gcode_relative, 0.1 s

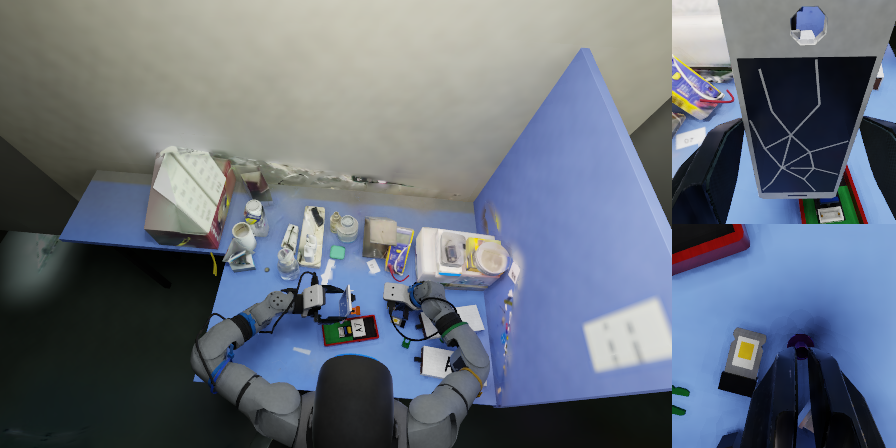R 307 -136 33, 3 34 -94, 99 -10 -1, 7. L 259 33 168, 14 -96 -26, -99 -13 -4, 64. Camera 6 42 1026, 50 2 -87, 8 -100 2

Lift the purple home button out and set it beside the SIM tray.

T1 G91 G1 X0.1 Y-0.3 Z0.2 A0.0 B0.0 C0.0 S1.5
T2 G91 G1 X3.1 Y0.7 Z-3.2 A2.9 B0.4 C0.0 S51.8
